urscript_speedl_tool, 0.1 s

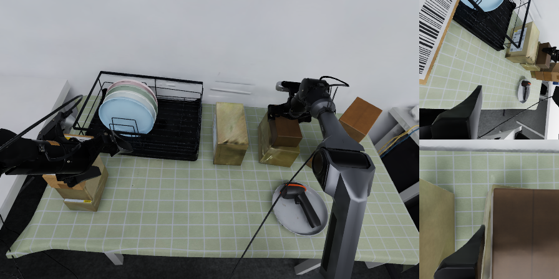R 330 624 595, 0 93 36, 100 1 0, 99. L -170 488 304, 50 73 47, 72 -65 24, 99. Camera 765, 8 79 61, 99 -11 0

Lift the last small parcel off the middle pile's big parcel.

speedl(in_tool([-0.004, -0.001, -0.002, 0.02, -0.02, -0.02]), a=5) # right
rq_move(10) # right
speedl(in_tool([-0.033, 0.092, 0.061, -0.34, -0.29, -0.55]), a=5) # left
rq_move(1) # left
